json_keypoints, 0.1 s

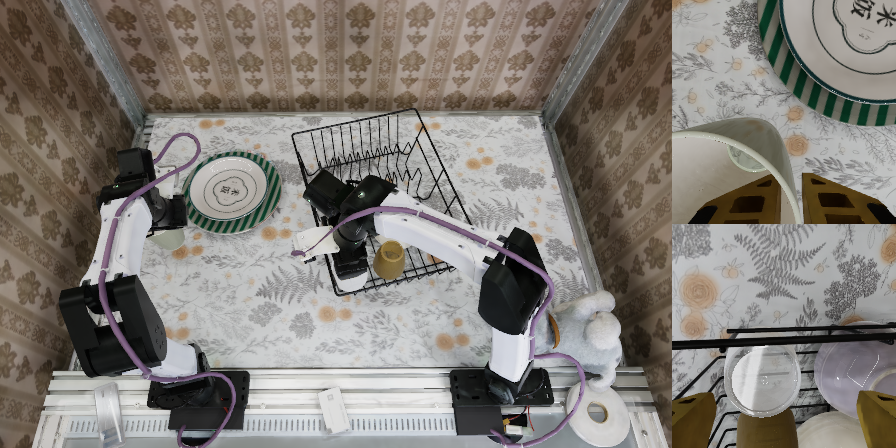R 245 21 151, 11 18 -98, 95 27 16, 73. L 331 374 146, 40 4 -92, 10 -99 0, 6. Camera -164 24 992, 49 0 -87, 0 -100 0
{"right": {"points": [231.4, -1.5, 268.3, 201.1, 8.1, 143.6, 289.0, 33.1, 158.6]}, "left": {"points": [283.2, 369.9, 255.5, 332.3, 361.4, 145.6, 329.7, 387.0, 145.5]}}

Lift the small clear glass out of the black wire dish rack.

{"right": {"points": [229.5, -4.5, 256.3, 191.5, -1.4, 133.6, 282.4, 13.0, 140.4]}, "left": {"points": [279.0, 370.1, 240.9, 323.3, 363.5, 129.1, 323.1, 383.4, 129.6]}}
